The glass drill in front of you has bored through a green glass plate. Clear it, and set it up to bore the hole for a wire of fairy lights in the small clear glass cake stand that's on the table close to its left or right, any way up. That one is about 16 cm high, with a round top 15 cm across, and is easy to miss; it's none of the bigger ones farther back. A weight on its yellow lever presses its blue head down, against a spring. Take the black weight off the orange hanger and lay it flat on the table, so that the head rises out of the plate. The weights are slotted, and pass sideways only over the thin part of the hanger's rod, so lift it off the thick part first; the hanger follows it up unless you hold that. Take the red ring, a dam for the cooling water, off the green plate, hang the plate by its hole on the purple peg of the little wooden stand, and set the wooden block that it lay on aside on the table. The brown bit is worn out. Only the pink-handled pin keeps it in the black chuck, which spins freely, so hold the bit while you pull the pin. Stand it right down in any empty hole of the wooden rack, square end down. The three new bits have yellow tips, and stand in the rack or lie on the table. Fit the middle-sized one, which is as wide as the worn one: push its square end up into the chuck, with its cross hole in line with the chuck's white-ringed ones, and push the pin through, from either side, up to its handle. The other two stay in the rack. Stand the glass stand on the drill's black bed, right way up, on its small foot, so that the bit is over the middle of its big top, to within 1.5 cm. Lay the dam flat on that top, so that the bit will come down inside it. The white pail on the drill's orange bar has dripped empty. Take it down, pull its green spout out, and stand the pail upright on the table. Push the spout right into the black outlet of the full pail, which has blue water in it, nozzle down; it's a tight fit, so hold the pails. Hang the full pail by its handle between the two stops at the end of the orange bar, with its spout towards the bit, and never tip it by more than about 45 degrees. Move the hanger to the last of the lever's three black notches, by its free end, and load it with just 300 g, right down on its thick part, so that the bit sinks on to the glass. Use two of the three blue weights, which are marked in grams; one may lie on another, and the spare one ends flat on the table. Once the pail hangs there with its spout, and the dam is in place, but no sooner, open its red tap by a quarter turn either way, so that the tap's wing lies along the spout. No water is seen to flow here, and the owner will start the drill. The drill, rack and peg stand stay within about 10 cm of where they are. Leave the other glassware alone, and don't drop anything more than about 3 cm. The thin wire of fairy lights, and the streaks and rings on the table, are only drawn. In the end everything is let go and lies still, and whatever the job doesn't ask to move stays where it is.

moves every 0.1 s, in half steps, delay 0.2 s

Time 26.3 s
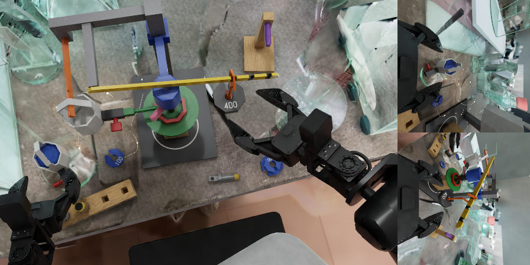C577 R522692316435542563570500572082e614678210 L413726286484557580598501518093e444679155

R488508510500498498500 L497512518
R476514521 L494526538
R469516527 L490530549
R467516529 L490532551e475514545
R472512524 L493526541e474508534
R479510517 L497520530
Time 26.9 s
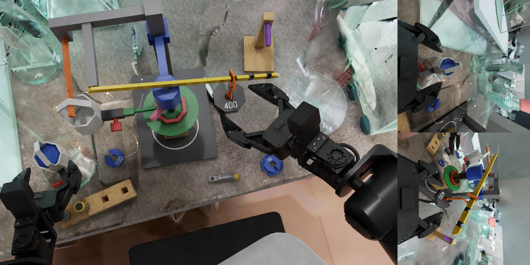C577 R517695320435542563569499572082e611680216 L411731293484557580598501518093e442682161

R491506509500500500460 L499508516500502500460
R497500504500500500460 L497500508500502500460
R500498502500500500460 L497498504502500500460
R500498500500500500460 L498498502502500500460
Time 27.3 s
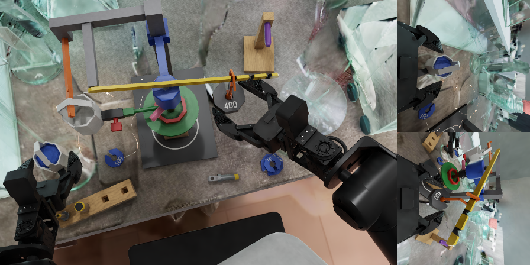C577 R514696323435543563569499572076e609682220 L411734298485558580598501518088e439683166

R500498500500500500460 L500498500500500500460
R500498500500500500460 L500498500500500500460
L500498502500500500460
R500478500 L500488502500494500490
